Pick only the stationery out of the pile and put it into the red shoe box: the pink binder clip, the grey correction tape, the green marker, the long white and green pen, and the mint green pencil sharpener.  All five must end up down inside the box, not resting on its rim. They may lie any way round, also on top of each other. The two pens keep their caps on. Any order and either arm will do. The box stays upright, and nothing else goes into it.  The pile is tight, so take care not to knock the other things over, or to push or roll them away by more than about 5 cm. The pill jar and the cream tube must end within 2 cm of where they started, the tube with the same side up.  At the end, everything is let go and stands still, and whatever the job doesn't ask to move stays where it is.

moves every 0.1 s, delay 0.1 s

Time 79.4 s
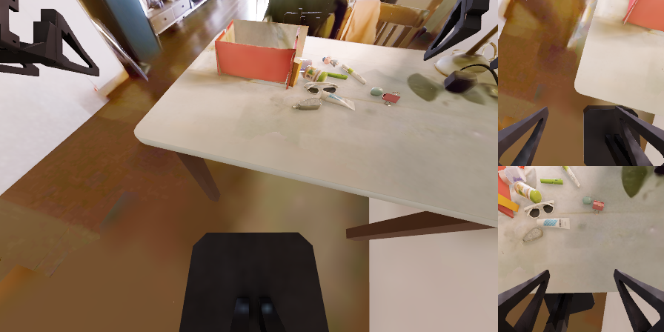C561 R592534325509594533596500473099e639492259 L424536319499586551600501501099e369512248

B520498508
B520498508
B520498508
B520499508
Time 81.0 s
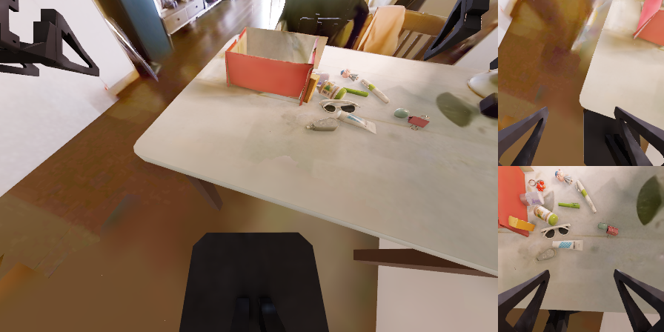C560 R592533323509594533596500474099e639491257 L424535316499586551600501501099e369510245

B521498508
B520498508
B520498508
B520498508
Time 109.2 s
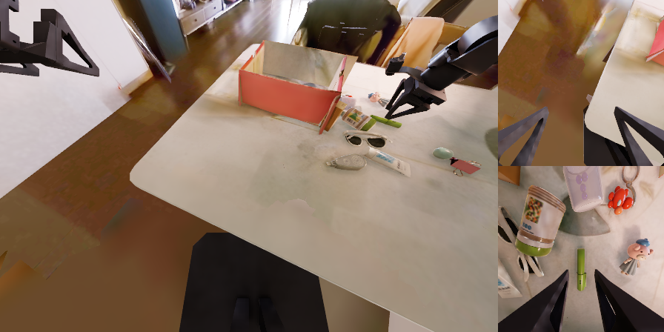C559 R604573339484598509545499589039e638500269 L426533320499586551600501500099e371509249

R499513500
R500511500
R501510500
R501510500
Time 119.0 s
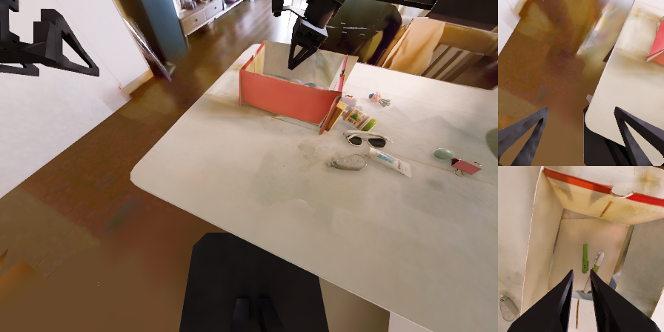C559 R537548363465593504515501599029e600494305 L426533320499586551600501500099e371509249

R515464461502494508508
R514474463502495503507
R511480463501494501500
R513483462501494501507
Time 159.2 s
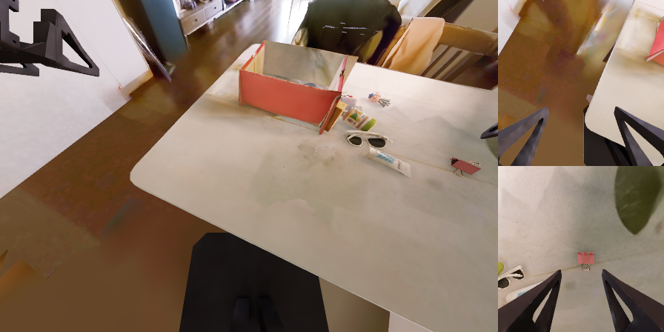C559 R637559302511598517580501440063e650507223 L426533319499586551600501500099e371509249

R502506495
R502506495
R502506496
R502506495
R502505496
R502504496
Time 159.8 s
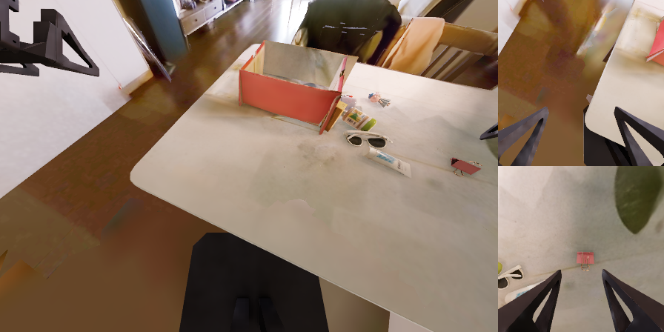C559 R637560302511598516580501440063e650507223 L426533319499586551600501500099e371509249

R502504496
R502504497
R502504497
R502504497
R502504497
R501504497
R501503497
R501502498
R501502498
R500502499
R500501499
hold
R501510498
R502519497
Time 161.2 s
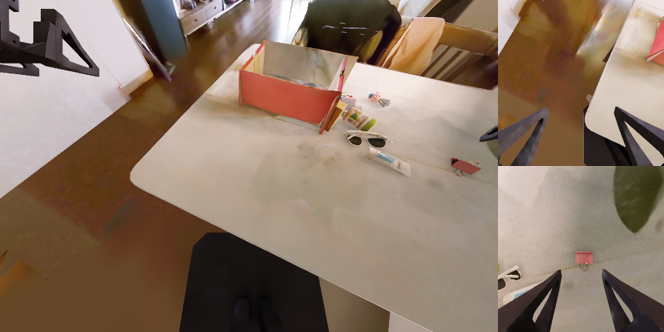C559 R637561302511598516580501440063e650507223 L426533319499586551600501500099e371509249

R502529495
R502529496
R501521496
R500516498
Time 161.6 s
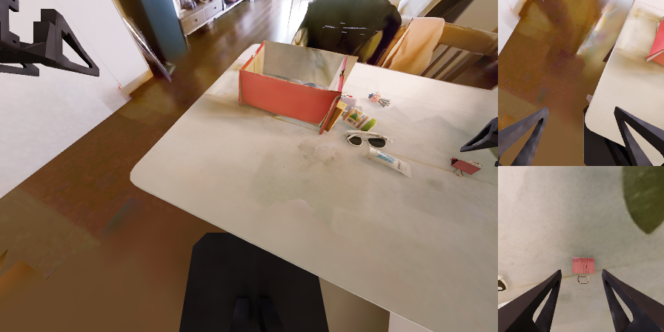C559 R638571300511598515579501439063e650507223 L426533319499586551600501500099e371509249

R499515500
R500515499
R499511499
R499508500
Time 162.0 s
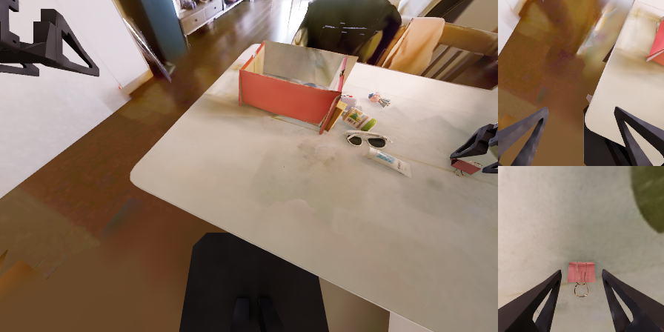C559 R638576300511598515579501439063e650507224 L426533319499586551600501500099e371509249

R498507501
R498508501
R498507502
R498502502
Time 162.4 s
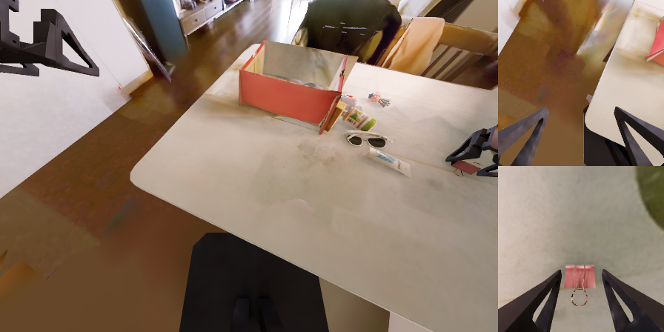C559 R639579299510598515579501438063e650507224 L426533320499586551600501500099e371509249

R498497503
R498497503
R498497503
R498498504
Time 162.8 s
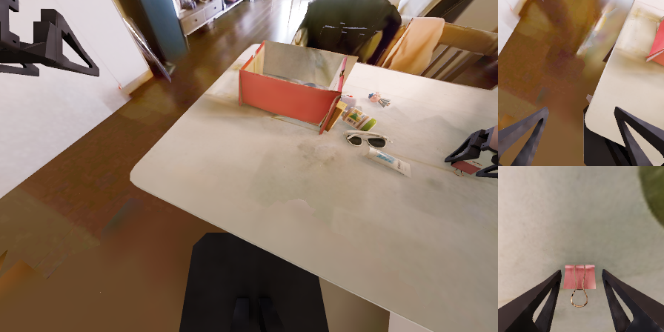C559 R638579299510599514579501438063e650507225 L426533319499586551600501500099e371509249

R498498504
R498498504
R498498504
R498498504
R498498504
R498498504
R498498503
R499498502
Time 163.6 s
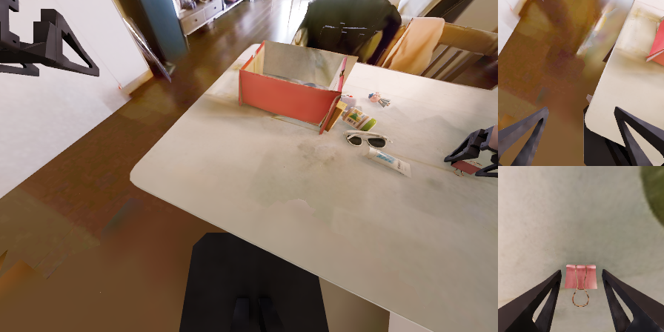C559 R638579300510599514579501439063e650507225 L426533319499586551600501500099e371509249

R499499501
R499499502
R499499501
R499498501
R499498501
R499499502
R499499501
hold
R499499501
hold
R499499501501500500460
R499499501501500500460
R499499501500500500460
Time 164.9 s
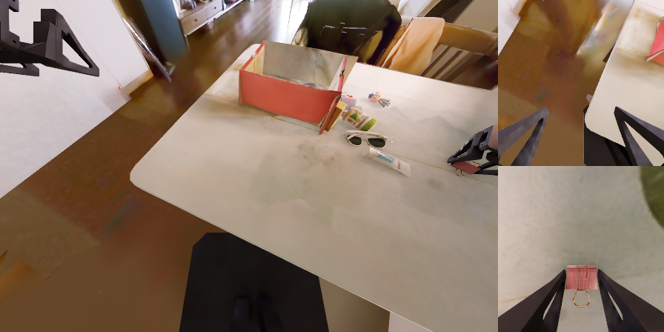C559 R638579300510598515579501439041e650507225 L426533319499586551600501500099e371509249

R499499500500500500461
R499498501500499500461
R498499501500499500461
R499486501
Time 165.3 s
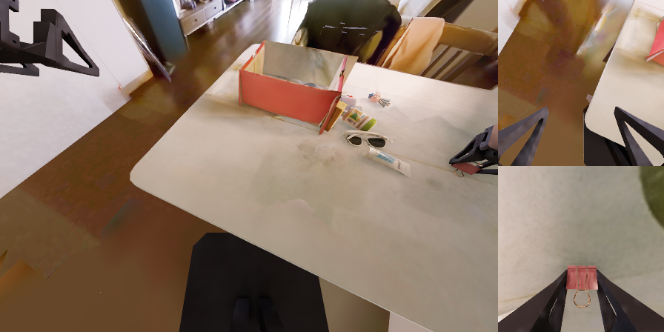C559 R638579300510599514579501439040e650507225 L426533319499586551600501500099e371509249

R499472501
R497454507507496498490
R493443510512493495490
R485442514515492495490
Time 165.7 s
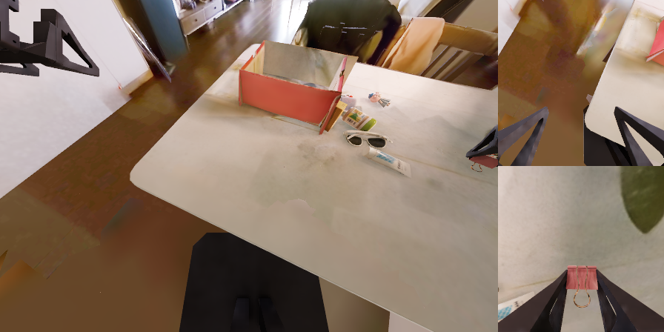C559 R638565300514598516581498442040e650507223 L426533319499586551600501500099e371509249

R477446519516490495490
R468452527515488498490
R460458533513487501490
R461469532509488502490
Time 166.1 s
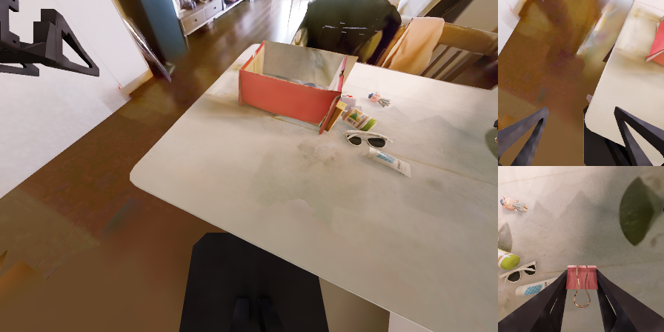C559 R629548309513593534588505453040e650506224 L426533320499586551600501500099e371509249

R466478528507490502490
R470484524505492503490
R481486516504495502490
R482488518504495502490
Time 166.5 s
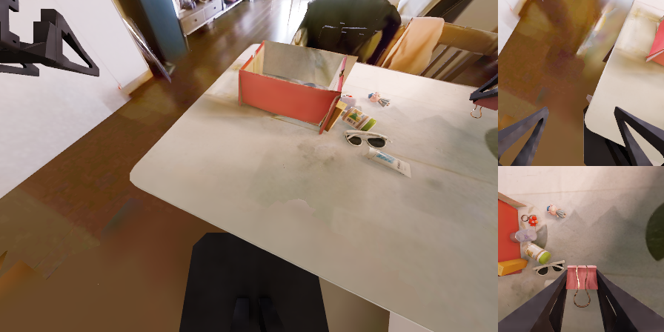C559 R616543318506591540593510465040e649502235 L426533319499586551600501500099e371509249

R477491522503495503490
R472491528503493502490e495497532
R480494519502495502490e497501522
R483500516500497502490
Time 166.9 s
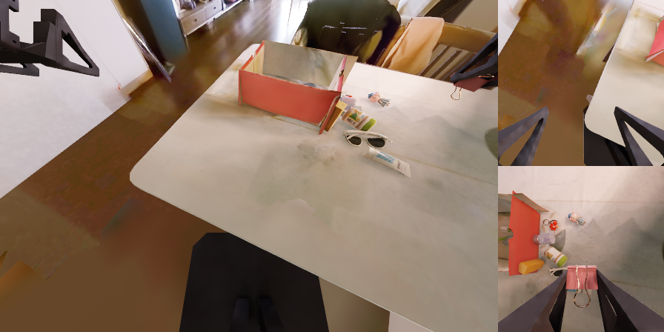C559 R607541327499590543595514473040e647499244 L426533319499586551600501500099e371509249

R480496521501496502490
R471494527502493502490
R481498517501496501490
R483500516500497501490
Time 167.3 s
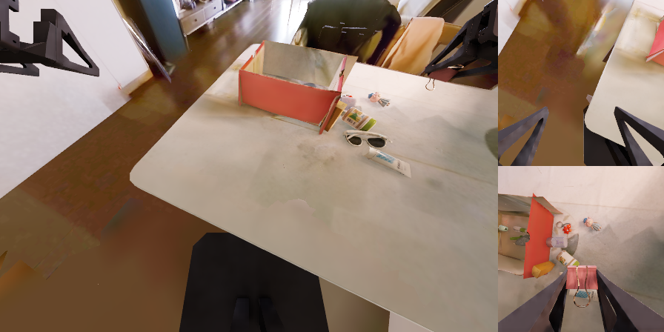C559 R598540335495590544596516479040e644498254 L426533319499586551600501500099e371509249

R477499521500496501490
R470498527500495500490
R479498518500496500490
R482499517501497500490
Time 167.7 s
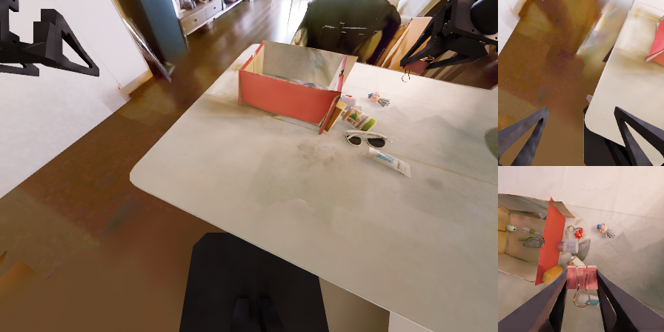C559 R589540343493590544598515485040e640497265 L426533319499586551600501500099e371509249

R480499521502498500490
R470499525502495499490
R479498517502496500490e489504522
R483499517502498499490e489506520
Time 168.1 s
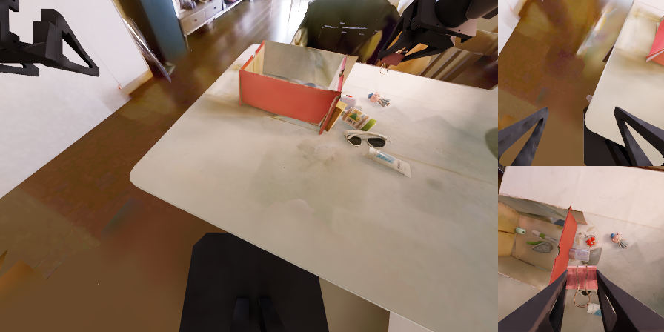C559 R580540351492588546599514491040e634496275 L426533319499586551600501500099e371509249

R480499522503498498490
R470498526503496498490
R479497518502497499490
R484500518502499498490
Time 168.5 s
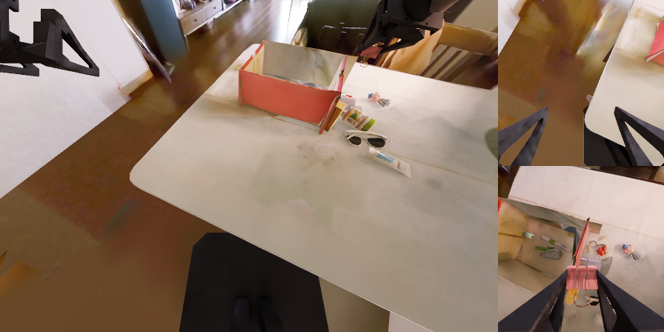C559 R571540358491588547599512496040e628496284 L426533319499586551600501500099e371509249

R482499523503499496490
R471501525502497495490
R480502517501498497490
R484501518502499497490
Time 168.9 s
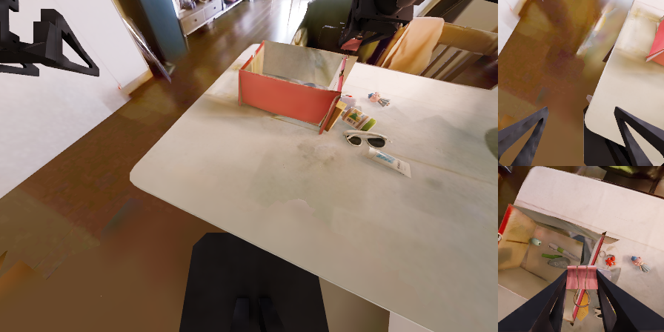C559 R561540366494586550600508499040e620495292 L426533319499586551600501500099e371509249

R484502522503499496490
R474505526503497495490
R481505517501498497490
R486511516501499498490e485511514
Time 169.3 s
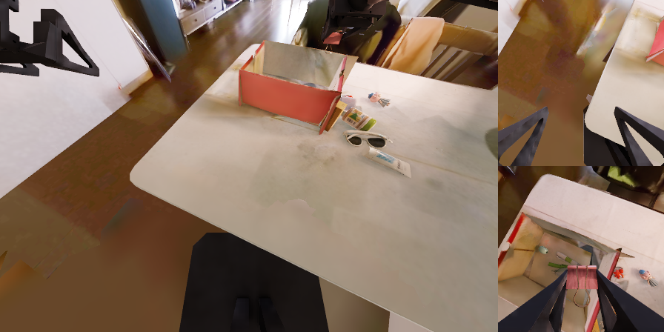C559 R553540374496584553600503503040e611496299 L426533319499586551600501500099e371509249

R485515520503498498490e484516515
R475520521501497500490
R481509514501497500490
R489512513503498500490
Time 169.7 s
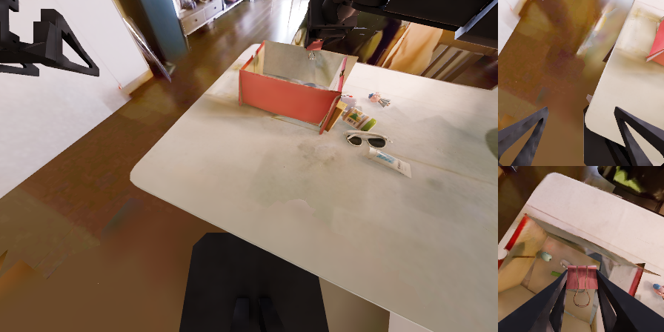C559 R545546381495583556600500508040e604501305 L426533319499586551600501500099e371509249

R492522515504497500490
R488535513502496501490
R489523508
R495518505501498501490
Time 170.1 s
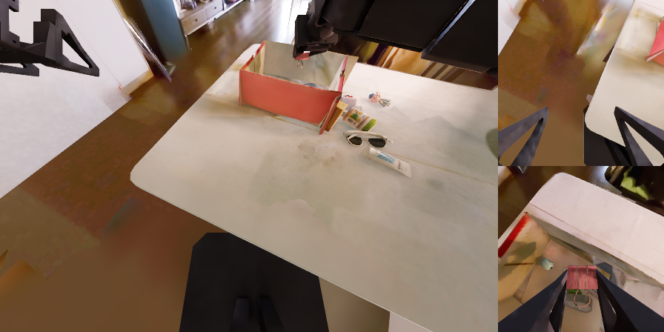C559 R542557385492581558599500513040e602508307 L426533320499586551600501500099e371509249

R498517506503497501490
R499524503501498501490
R500524501500498500490
R501513503e502516500
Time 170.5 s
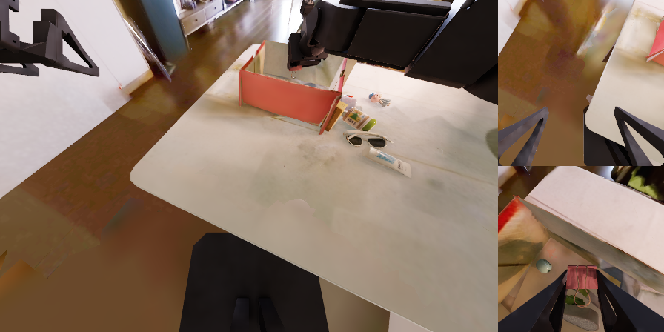C559 R540565386489580559599501517040e601513308 L426533320499586551600501500099e371509249

R502509503e502513499
R499510501501500502490
R499508500
R500506500
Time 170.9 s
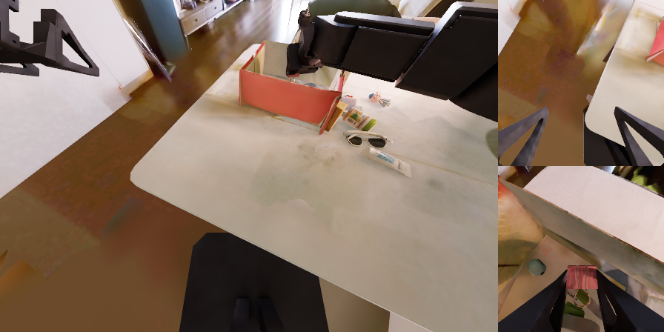C559 R541569386489579560598500517040e601517308 L426533320499586551600501500099e371509249

R500505501
R500505501
R501505501
R500502501500500500514
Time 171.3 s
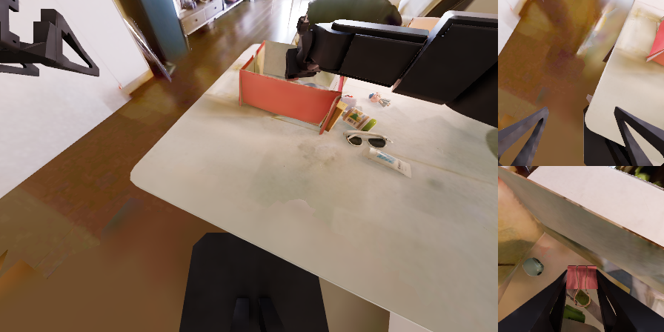C559 R541572386489579560598500518040e601518308 L426533320499586551600501500099e371509249

R500500502500500500514
R500498502501500500513
R499498502
R499498501
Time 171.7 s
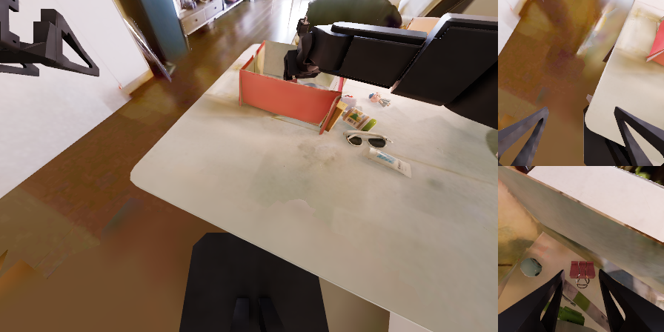C559 R541572386489579560598500518053e601519308 L426533320499586551600501500099e371509249

hold
R499498501
R499498501
R499498501
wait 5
R500489500
R500478500
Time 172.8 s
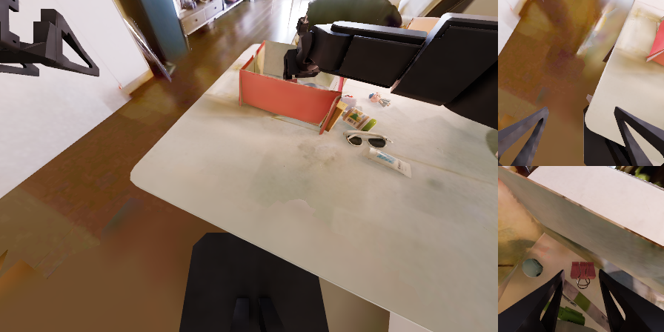C559 R541572386489580559598500518053e601517308 L426533320499586551600501500099e371509249

R500460501
R500442503
R498435503503500501500
R498440500
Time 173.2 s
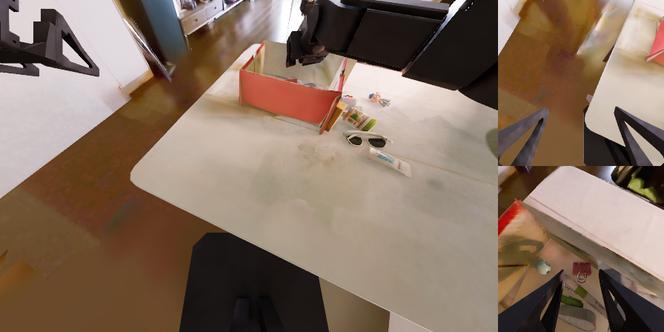C559 R541554387490580560599500517053e601510307 L426533320499586551600501500099e371509249

R499450499e504479496
R499456499e503484496
R499475500
R500486500
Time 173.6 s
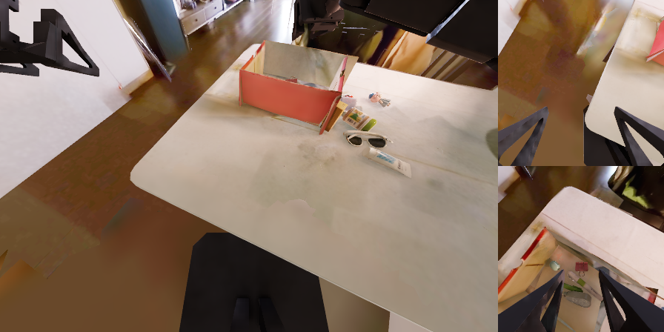C559 R541542387490579560599500517053e602504307 L426533320499586551600501500099e371509249

R499493499
R499494499
R500494499
R499494499
R500494499
R500494499
R500494499
R500494499
R500494499
R500494500
R500496499
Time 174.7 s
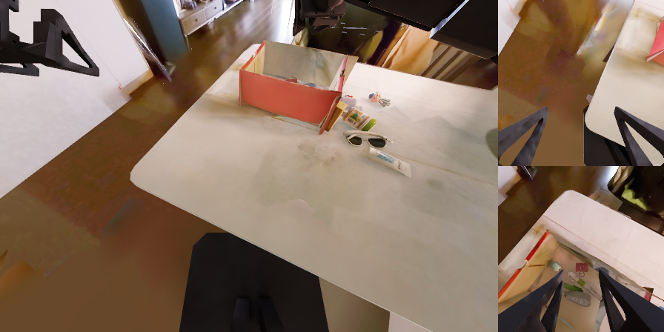C559 R541540387490579561599500517053e602503307 L426533320499586551600501500099e371509249

hold
hold
hold
hold
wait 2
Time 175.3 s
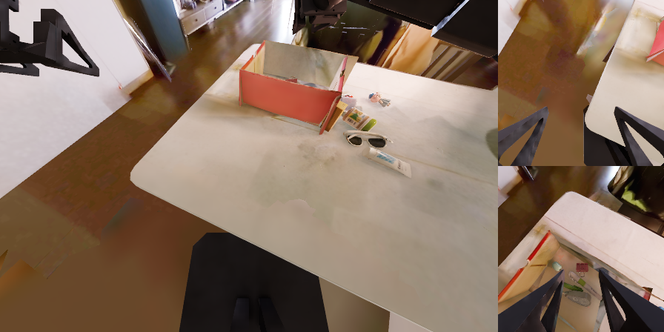C559 R541540387489579561598500517053e602503306 L426533320499586551600501500099e371509249

hold
hold
hold
hold
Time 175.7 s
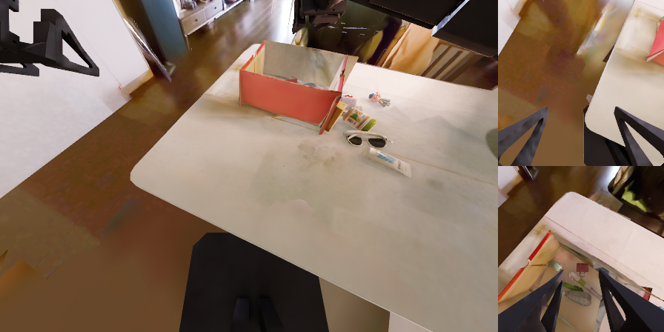C559 R541540387489579561598500517053e602503306 L426533320499586551600501500099e371509249

hold
hold
hold
hold
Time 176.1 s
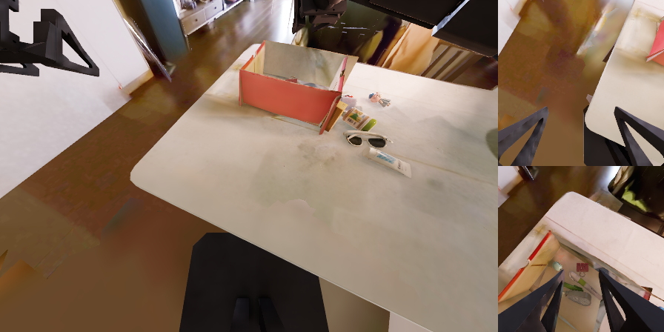C559 R541540387489579561598500517053e602503306 L426533320499586551600501500099e371509249

hold
hold
hold
hold
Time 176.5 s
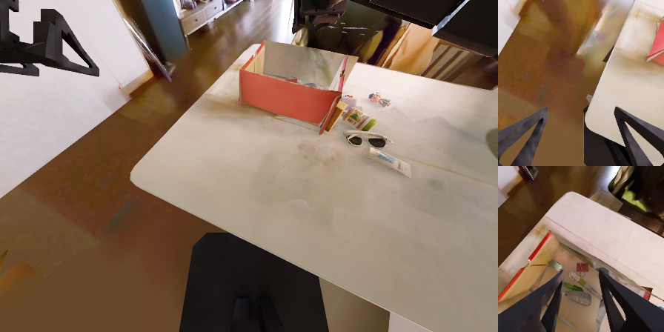C559 R541540387489579561598500517053e602503306 L426533320499586551600501500099e371509249

done
